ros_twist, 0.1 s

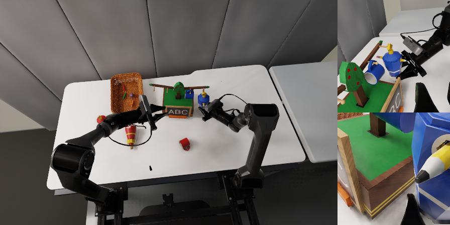R 425 -207 65, 75 53 -40, 60 -80 5, 43. L 314 16 248, 27 -93 -23, -96 -26 -9, 24. Camera -80 21 982, 47 -3 -88, -9 -100 -1

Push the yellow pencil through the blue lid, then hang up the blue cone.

right_twist: {linear: {x: 0.035, y: 0.010, z: -0.001}, angular: {x: 0.02, y: 0.01, z: 0.05}}
right_gripper: {position: 0.030}
left_twist: {linear: {x: 0.000, y: 0.000, z: 0.000}, angular: {x: 0.00, y: 0.00, z: 0.00}}
left_gripper: {position: 0.024}
